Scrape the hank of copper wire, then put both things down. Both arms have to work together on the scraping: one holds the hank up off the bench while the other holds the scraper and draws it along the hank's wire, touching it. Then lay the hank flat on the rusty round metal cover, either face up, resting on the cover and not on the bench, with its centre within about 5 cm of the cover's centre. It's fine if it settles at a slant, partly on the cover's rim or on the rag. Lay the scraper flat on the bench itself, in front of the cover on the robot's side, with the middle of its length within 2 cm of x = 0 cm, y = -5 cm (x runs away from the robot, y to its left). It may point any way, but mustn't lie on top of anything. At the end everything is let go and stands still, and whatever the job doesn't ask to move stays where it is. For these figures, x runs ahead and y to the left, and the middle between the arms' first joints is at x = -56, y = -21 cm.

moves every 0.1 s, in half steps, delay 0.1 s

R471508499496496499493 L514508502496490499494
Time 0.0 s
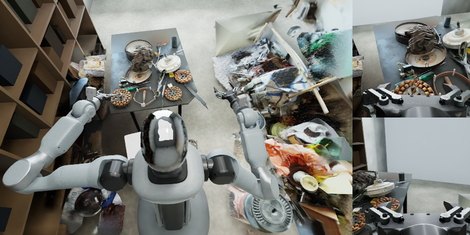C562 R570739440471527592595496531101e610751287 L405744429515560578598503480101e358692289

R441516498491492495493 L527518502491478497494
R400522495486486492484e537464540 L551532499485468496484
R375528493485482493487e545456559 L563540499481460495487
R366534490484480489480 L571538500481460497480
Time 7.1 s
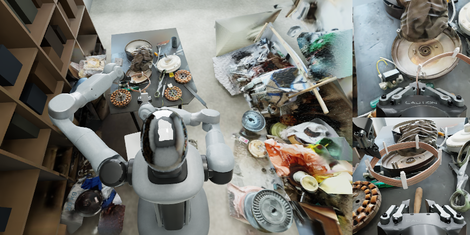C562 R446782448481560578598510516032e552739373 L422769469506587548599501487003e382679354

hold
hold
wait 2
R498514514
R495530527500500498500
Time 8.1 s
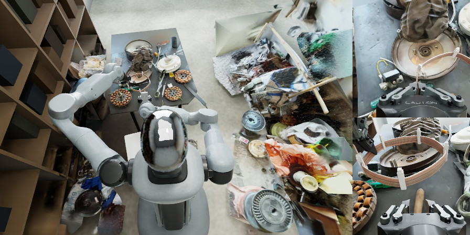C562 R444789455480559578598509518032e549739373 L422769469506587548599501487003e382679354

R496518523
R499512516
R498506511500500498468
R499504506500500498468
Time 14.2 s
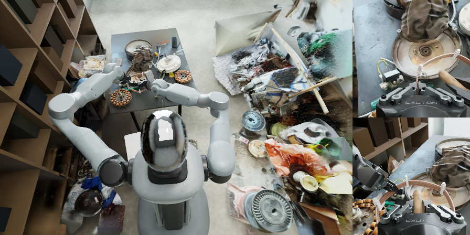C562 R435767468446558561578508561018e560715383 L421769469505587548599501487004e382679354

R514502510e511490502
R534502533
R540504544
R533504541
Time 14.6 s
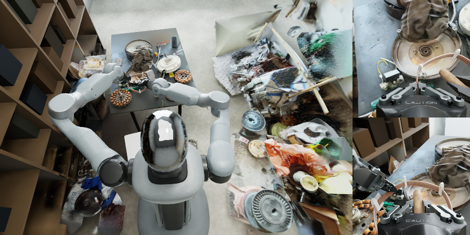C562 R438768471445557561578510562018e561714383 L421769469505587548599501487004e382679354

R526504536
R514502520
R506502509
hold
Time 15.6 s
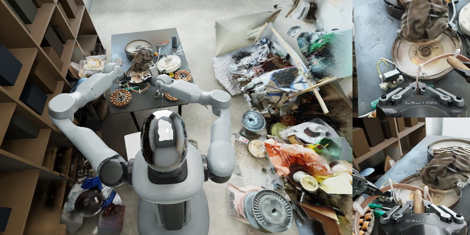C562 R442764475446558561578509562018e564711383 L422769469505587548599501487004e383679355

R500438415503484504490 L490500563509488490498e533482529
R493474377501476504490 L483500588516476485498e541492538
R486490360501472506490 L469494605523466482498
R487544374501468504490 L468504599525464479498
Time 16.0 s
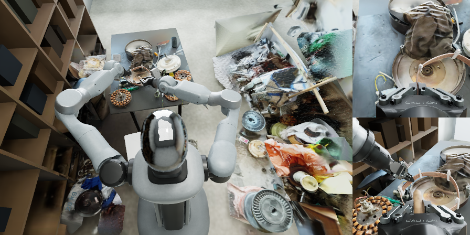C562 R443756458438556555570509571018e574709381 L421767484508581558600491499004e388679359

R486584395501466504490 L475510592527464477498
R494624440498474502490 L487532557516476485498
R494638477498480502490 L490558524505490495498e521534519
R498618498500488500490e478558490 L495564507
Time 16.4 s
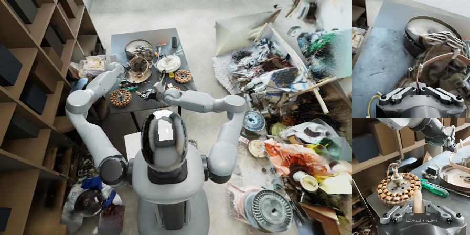C562 R439777440424552538550510586018e579716377 L417773500505570571596476517004e393689365

R501592506500494498490e480552489 L494562499
R495554507 L496546499
R497534507 L498532498
R499522504 L498520500
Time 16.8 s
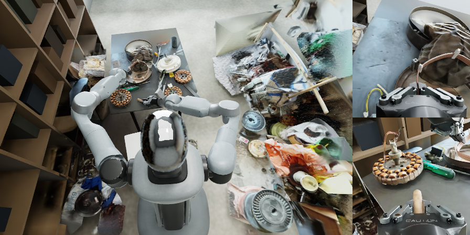C562 R438790440423553536548510587018e576723376 L417782500504571571596476518004e395693366

R498520502 L498516498
R498510500 L498510498
R500504500 L500506498
L500506500
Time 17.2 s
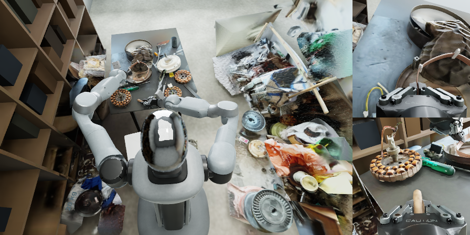C562 R438793441424553536548510587018e574725376 L417784500504571571595476518004e396695367

L500506498
L500506498
L500504498
hold
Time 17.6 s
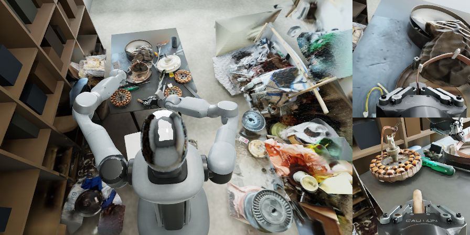C562 R438793441423553536548510587018e574725376 L417784500504571571596477518004e396695367

hold
hold
R500500500500500500514 L500502500500500500514
R502498498500500500507 L500502500500500500505
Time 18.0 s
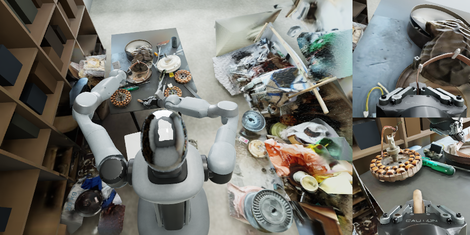C562 R438793441423553536548510587019e574725376 L417784500504571571596477518005e396695367

R504494497500500500514 L502500500500500500507
R506492497500500500509 L502500500
R513480494500500500510 L501494496500500500511
R521470490500500500506 L501490492500500500509
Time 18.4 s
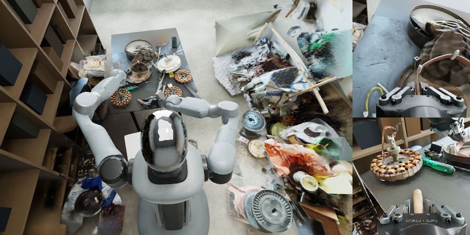C562 R440792440423553536548510587034e577724375 L417784499504571571596477517014e395694366

R536450484500502500511 L495476485500500500508
R545436478500504500509 L492466477
R558424474500510502519 L493450461500500500509
R568422468500518502515 L496440444500500500508
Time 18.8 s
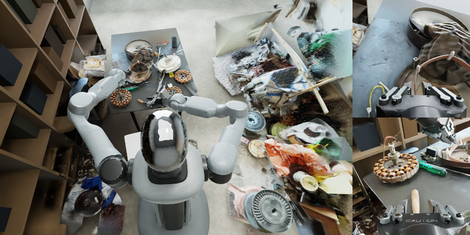C562 R449783437425554539552510585046e586720372 L417779496504571571596477518023e391690363

R573422463500522502524e579496450 L494432428500500500525
R571420462500522502517e570500447 L497432413500500498521
R551438467500518502517 L496432407500502498535
R534454474500512502510 L496434405498502498525
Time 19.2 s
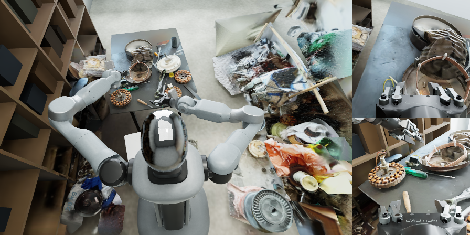C562 R466767433434553553567510574074e601718363 L414762479504570571596477518055e378681349

R513476482500504500505 L497450425498502500524
R503490493 L501464447500502500513
R498496498 L503486471500500500507
L500496490
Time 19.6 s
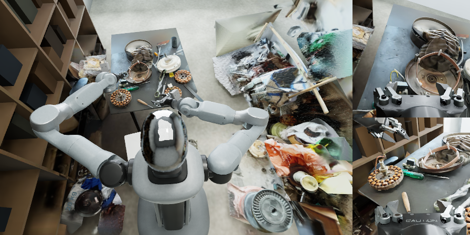C562 R468765431435553554568510573079e604717361 L413754468504570571596477518079e371677339

hold
hold
hold
hold
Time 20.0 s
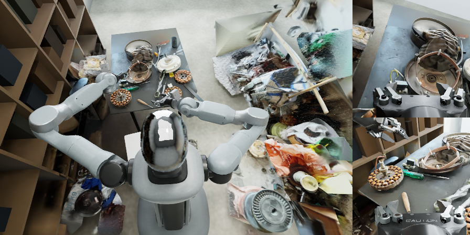C562 R468765431435553554568510573079e604717361 L413754467504570571596477518080e370677338

hold
hold
hold
hold
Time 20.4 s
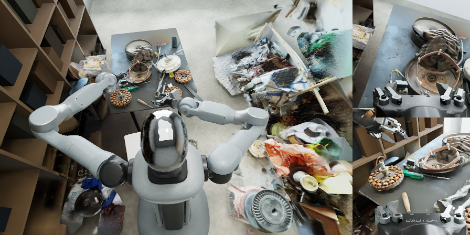C562 R468764431435553554568510573079e604717361 L413754467504570571596477518080e370677338

hold
hold
hold
hold
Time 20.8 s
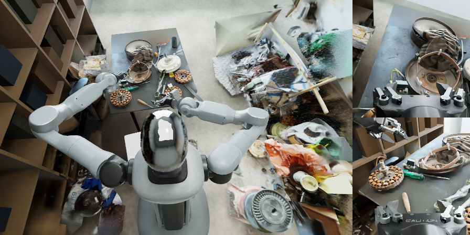C562 R468764431435553554568510573079e604717361 L413754467504570571596477518080e370677338

hold
hold
hold
hold
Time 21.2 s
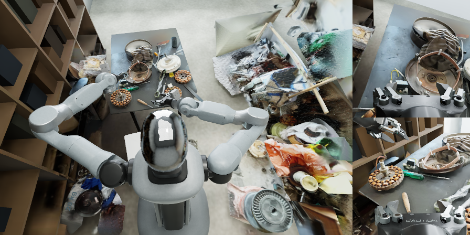C562 R468764431435553554568510573079e604717361 L413754467504570571596477518080e370677338

done
